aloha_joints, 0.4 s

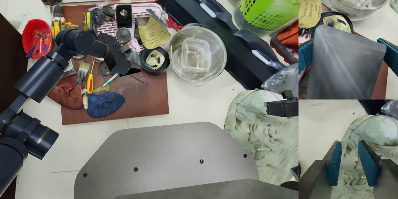R joints 107 -71 64 134 22 -125 -142, 279 -441 274, 27 -1 -96, 2 -100 1, 22. L joints -127 -96 133 -53 -58 58 40, 528 61 192, 8 -70 -71, -92 -33 22, 73. Camera 179 112 974, 21 -12 -97, -10 -99 10
[-2.225, -1.677, 2.318, -0.922, -1.006, 1.006, 0.703, 0.79, 1.875, -1.233, 1.122, 2.334, 0.381, -2.186, -2.473, 0.23]

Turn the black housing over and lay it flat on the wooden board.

[-2.219, -1.724, 2.137, -0.813, -1.175, 0.939, 0.494, 0.34, 1.875, -1.233, 1.122, 2.334, 0.381, -2.186, -2.473, 0.24]
